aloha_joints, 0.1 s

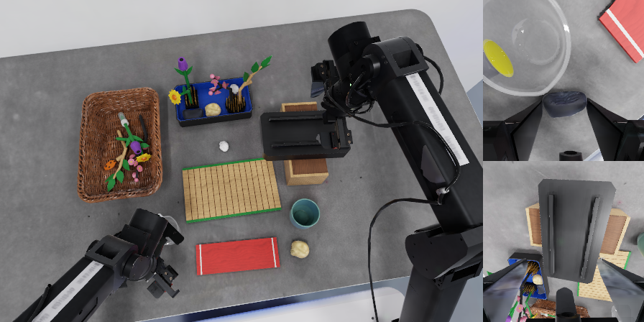R joints 10 125 127 -79 -6 101, 456 -201 173, 21 15 -97, -98 4 -21, 88. L joints -28 91 48 -46 -1 22, 213 187 15, -1 1 -100, -77 -64 0, 55. Camera 161 0 743, 36 -5 -93, -13 -99 0
[-0.491, 1.587, 0.833, -0.808, -0.015, 0.379, 0.63, 0.173, 2.179, 2.216, -1.376, -0.108, 1.767, 1.00]

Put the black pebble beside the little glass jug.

[-0.493, 1.592, 0.829, -0.791, -0.021, 0.382, 0.16, 0.168, 2.249, 2.310, -1.445, -0.142, 1.811, 1.00]
